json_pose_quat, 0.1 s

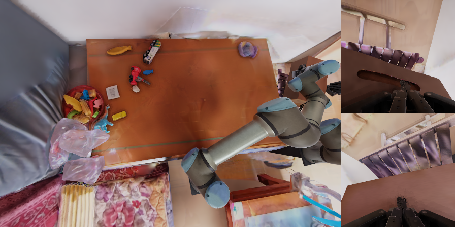R 416 -634 3, 54 45 -71, -65 76 -1, 0. L 522 -449 17, 16 -48 -86, 97 -6 22, 0. Camera 323 596 849, 11 -12 -99, -19 -98 10
{"right": {"position": [0.416, -0.634, 0.003], "rotation": [0.358, -0.319, 0.868, 0.128], "gripper": 0.000}, "left": {"position": [0.522, -0.449, 0.017], "rotation": [0.241, 0.721, 0.642, -0.101], "gripper": 0.000}}

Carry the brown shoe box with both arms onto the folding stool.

{"right": {"position": [0.418, -0.633, -0.004], "rotation": [0.361, -0.318, 0.867, 0.131]}, "left": {"position": [0.514, -0.457, 0.011], "rotation": [0.242, 0.723, 0.638, -0.106]}}
